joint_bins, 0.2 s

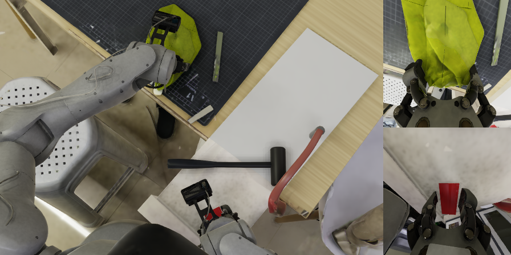R joints -24 -57 -5 -119 -37 29 74, 256 -24 21, 14 18 -97, 88 -46 4, 53. L joints 48 -53 -54 -83 43 43 -70, 519 330 40, 36 13 -93, 36 -93 1, 99. Camera 205 15 1218, 17 13 -98, 60 -80 0

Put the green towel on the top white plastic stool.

128 128 128 128 129 127 128 77 128 128 128 128 128 128 128 178
